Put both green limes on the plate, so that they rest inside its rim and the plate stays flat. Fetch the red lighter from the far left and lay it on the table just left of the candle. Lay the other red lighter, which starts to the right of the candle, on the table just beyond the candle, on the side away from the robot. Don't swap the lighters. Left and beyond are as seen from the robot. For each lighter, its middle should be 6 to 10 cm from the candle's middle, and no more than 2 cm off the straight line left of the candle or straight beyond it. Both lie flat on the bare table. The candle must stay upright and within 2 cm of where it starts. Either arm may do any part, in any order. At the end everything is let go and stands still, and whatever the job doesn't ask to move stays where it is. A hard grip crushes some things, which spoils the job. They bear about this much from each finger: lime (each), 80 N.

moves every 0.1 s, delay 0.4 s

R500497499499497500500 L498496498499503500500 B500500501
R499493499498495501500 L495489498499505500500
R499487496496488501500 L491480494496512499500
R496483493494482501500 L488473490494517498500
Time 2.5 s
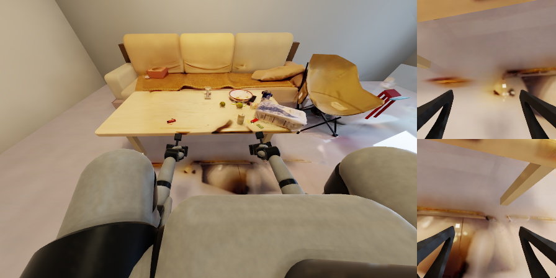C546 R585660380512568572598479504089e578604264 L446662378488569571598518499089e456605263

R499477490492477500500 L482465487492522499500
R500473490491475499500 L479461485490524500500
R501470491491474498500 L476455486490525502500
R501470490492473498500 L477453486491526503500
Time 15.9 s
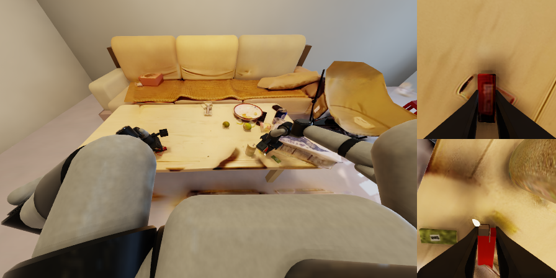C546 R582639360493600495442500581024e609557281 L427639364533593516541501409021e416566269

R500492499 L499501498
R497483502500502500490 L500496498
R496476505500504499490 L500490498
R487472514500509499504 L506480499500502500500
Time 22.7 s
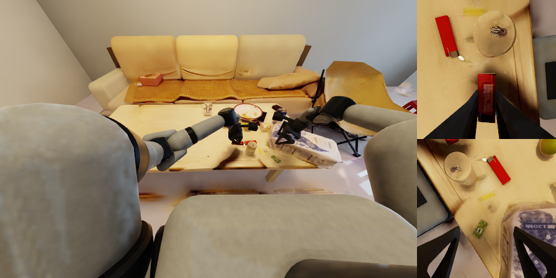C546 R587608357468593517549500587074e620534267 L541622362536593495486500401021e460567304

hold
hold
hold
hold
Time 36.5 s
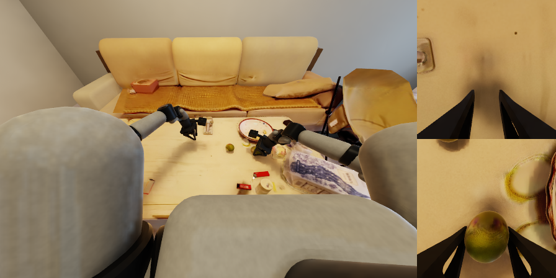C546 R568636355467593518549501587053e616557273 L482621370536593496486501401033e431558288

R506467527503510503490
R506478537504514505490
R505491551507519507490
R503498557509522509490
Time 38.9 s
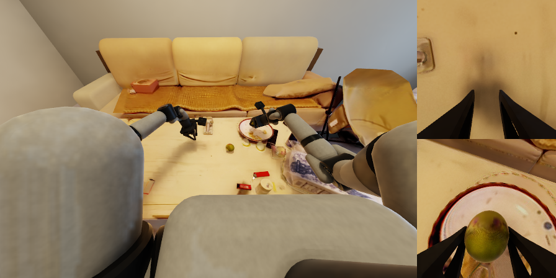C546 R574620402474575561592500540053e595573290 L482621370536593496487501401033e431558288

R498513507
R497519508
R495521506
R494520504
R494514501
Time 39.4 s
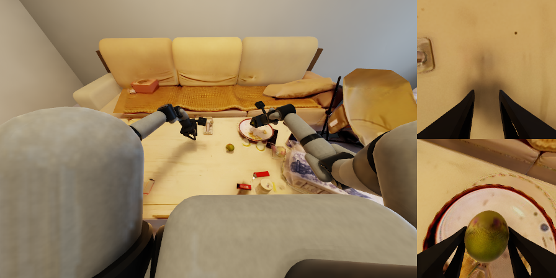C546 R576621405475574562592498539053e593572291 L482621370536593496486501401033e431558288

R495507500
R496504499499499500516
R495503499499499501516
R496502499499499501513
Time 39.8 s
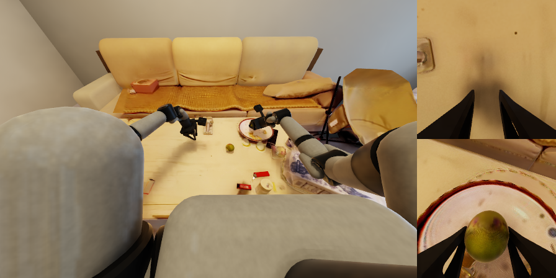C546 R576628407475574562592499539053e590573293 L482621370536593496487501401033e431558288

R496503498
R497504498
R497503498
R498503498
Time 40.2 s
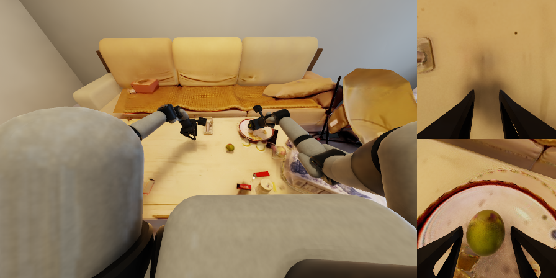C546 R575628407474574562592499539067e590573293 L482621370536593496487501401033e431558288

R499496499
R499490499
R498479497
R500470496500499499500
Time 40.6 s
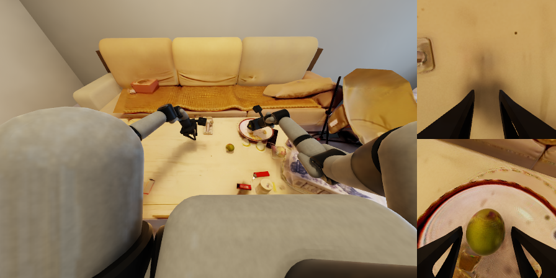C546 R575628407474574561592499540067e590572293 L482621370536593496486501401033e431558288

R493471488499496498500
R486477480498493498500
R472495466496487497500
R466510456495483497500
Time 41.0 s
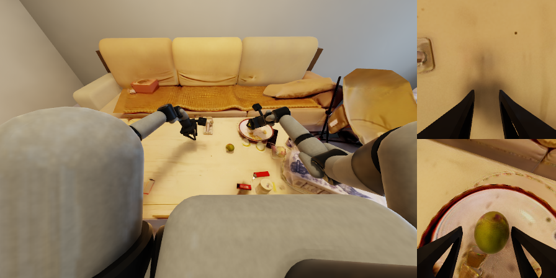C546 R572622406472574561591501542067e592572292 L482621370536593496487501401033e431558288

R460521449493481497505
R461521449494481496505
R460517450495481495505
R460516451496481495500
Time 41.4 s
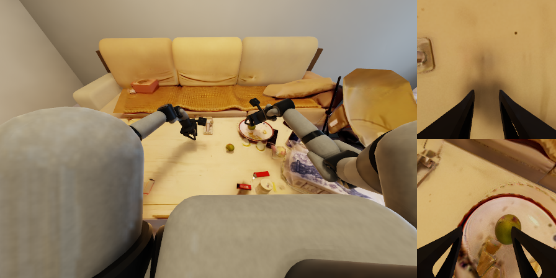C546 R560615395464576553582499557067e597570289 L482621370536593496487501401033e431558288

R466514457496484495500
R471512463497486496500
R482508476499490496500
R489504486500493497500
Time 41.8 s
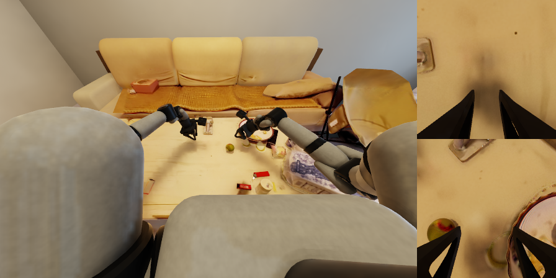C546 R542623375455582536563500578072e601571284 L482621370536593496487501401033e431558288

R498500496500498498500
R501498500
R503499501
R503499501
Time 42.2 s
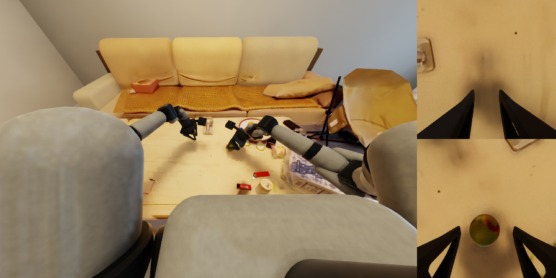C546 R532627363454585526550501587072e602570283 L482621370536593496487501401033e431558288

R503499501
R503499501
R502500500
hold
R501503500
R501506500
R500513501
R499518502
R497522500
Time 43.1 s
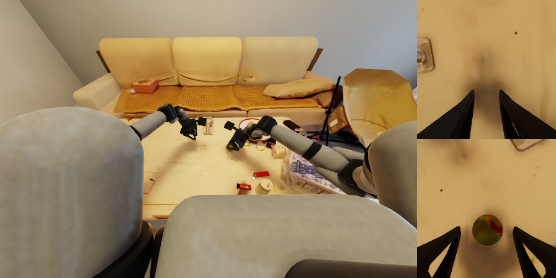C546 R532627363454585526550500587072e602570283 L482621370536593496487501401033e431558288

R495521499
R496514500
R496509499
R496504499501499501471
R496502500501499501471
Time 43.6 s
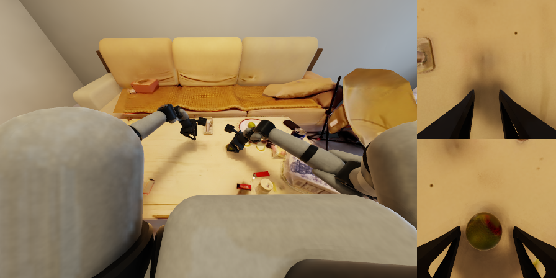C546 R533634364455585526550500586072e601572283 L482621370536593496487501401033e431558288

R497502499500499500482
R498502499500499500492
R498502499500499500492
R498502499500500500492
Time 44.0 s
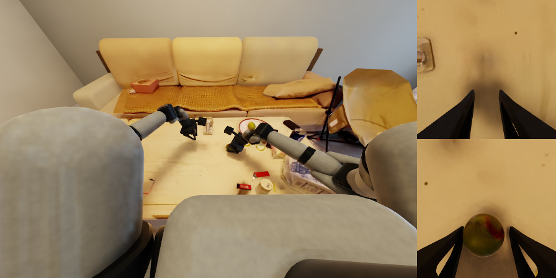C546 R532636364454585527550500587052e600573283 L482621370536593496487501401033e431558288

R498502499
R498502499
R498495499
R499489499
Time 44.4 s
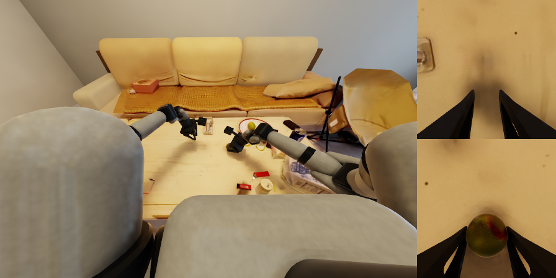C546 R532636364455585527549499587052e600573283 L482621370536593496486501401033e431558288

R500474499
R500459501
R512452510502503501490
R522453516503507501490
R540472521502512502490
R549485526503516503490
R562497533504521503490
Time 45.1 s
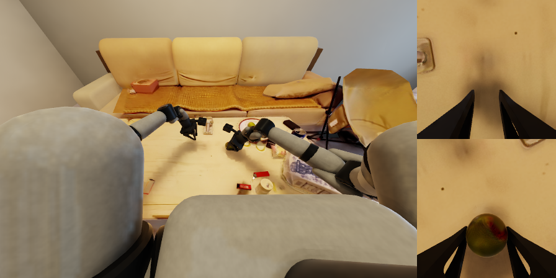C546 R531625363453585526550501587052e602570283 L482621370536593496487501401033e431558288

R565505533503522503490
R565506534504522504490
R565502536505522504490
R554500532505520504490
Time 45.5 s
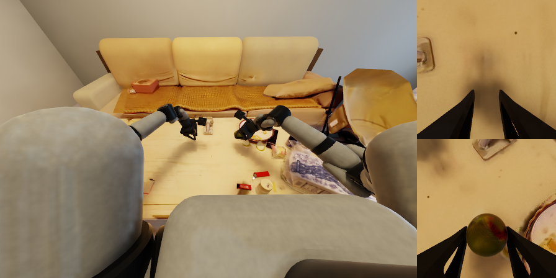C546 R549616374457581539567500575052e605569281 L482621370536593496487501401033e431558288

R548499529505518503490
R532498521504512502490
R522496516503508501490
R511494509503504501490
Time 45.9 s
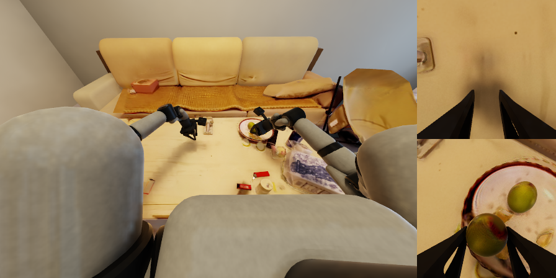C546 R575620387468578554586499551052e605573279 L482621370536593496487501401033e431558288

R505489508503502500490
R503490505
R502492504
R503492504
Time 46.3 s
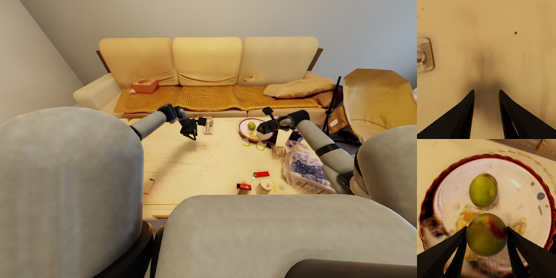C546 R584622392473576559591501540052e603575280 L482621370536593496487501401033e431558288

R502493503
R502495502
R501497501
R501497501
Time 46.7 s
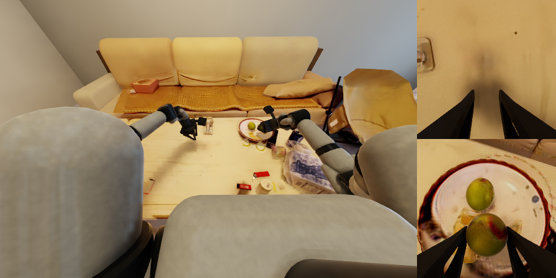C546 R584621393473575560592501540052e603575281 L482621370536593496487501401033e431558288

R501498501
hold
hold
hold
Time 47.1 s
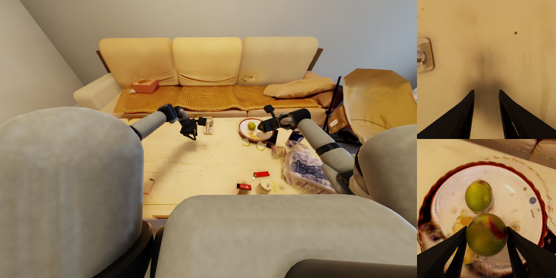C546 R585620393474575560592500540052e603575281 L482621370536593496487501401033e431558288

hold
R500504500
R500508500
R500515501
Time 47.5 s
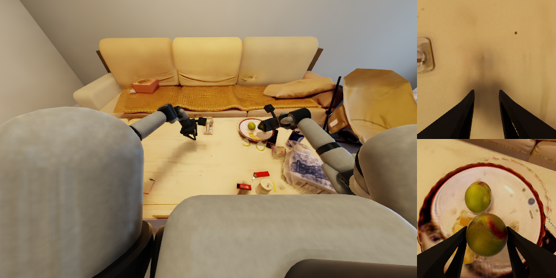C546 R585619394474575561592500540052e602575281 L482621370536593496487501401033e431558288

R500520502
R499522501
R495522499
R495515499
R496510499
R497506499500498500516
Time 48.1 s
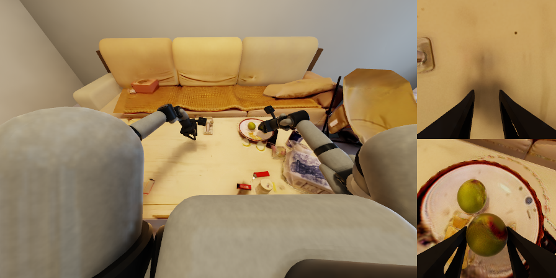C546 R587624395475575562592499538052e601576281 L482621370536593496487501401033e431558288

R496503499500498500516
R497503499500499501513
R497503498
R497502498
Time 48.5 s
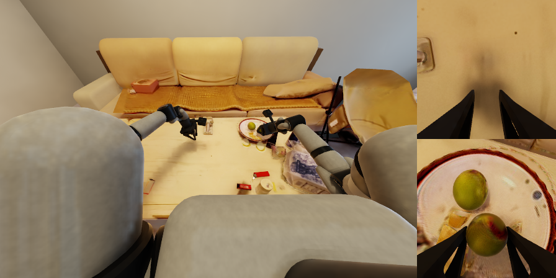C546 R586628395475575562592499539054e600577281 L482621370536593496487501401033e431558288

R497502499
R499502499
R499496498
R500489497
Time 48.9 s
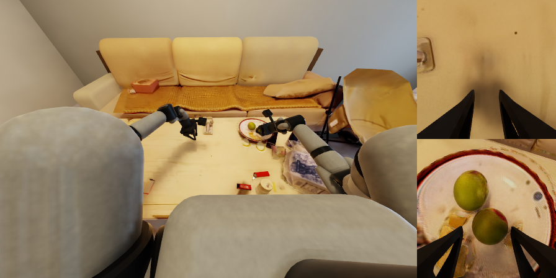C546 R586628395475575562592499539066e600577281 L482621370536593496487501401033e431558288

R504475489
R510464482
R518460474
R520464469
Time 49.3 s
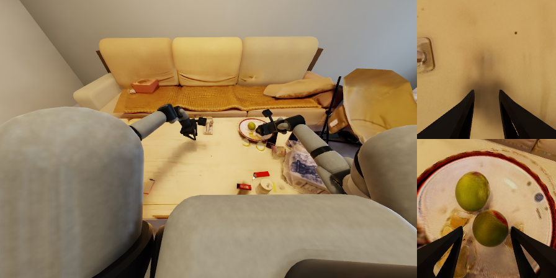C546 R585627395473574561592500540066e602576280 L482621370536593496487501401033e431558288

R516479472
R512490479
R507497489
R505500495
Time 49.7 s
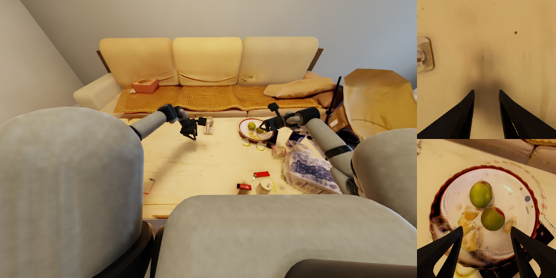C546 R588610386472573562591501541066e607575275 L482621370536593496487501401033e431558288

R502500498
R502500499
R502500499
R502500500
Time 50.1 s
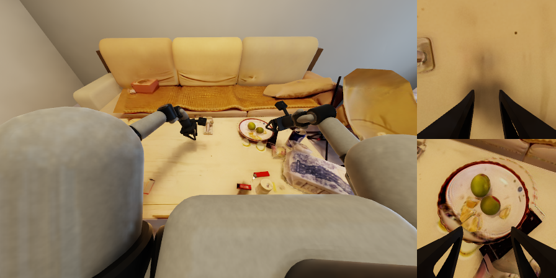C546 R591608381473574561592500540066e611574270 L482621370536593496486501401033e431558288

hold
hold
hold
hold
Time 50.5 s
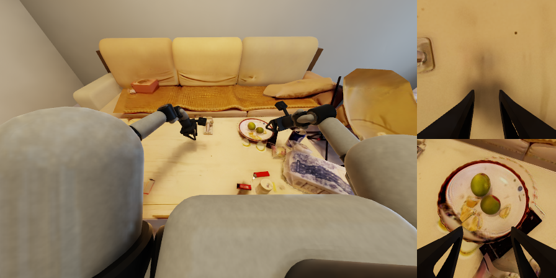C546 R591608381473574561592500540066e611574270 L482621370536593496487501401033e431558288

hold
hold
hold
hold
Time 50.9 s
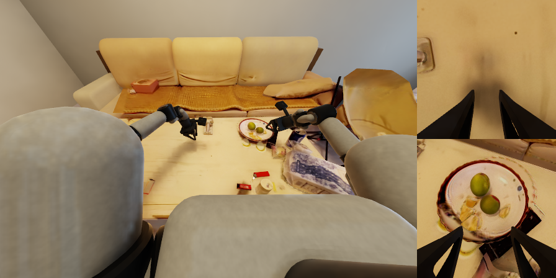C546 R591608381473574561592500540066e611574270 L482621370536593496487501401033e431558288

hold
hold
hold
hold
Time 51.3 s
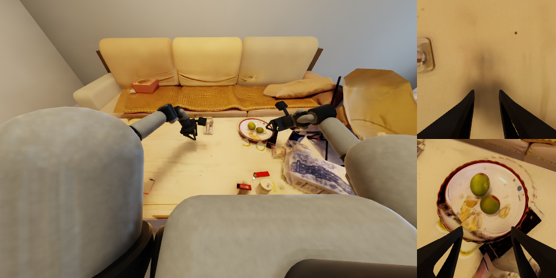C546 R591608381473574561592500540066e611574270 L482621370536593496487501401033e431558288

hold
hold
hold
hold
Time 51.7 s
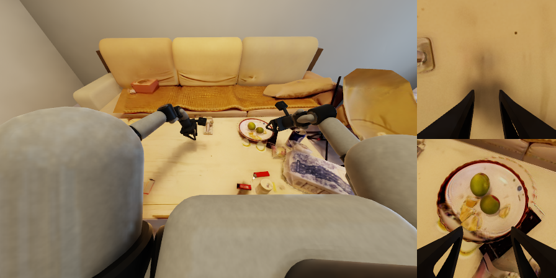C546 R591608381473574561592500540066e611574270 L482621370536593496487501401033e431558288

done
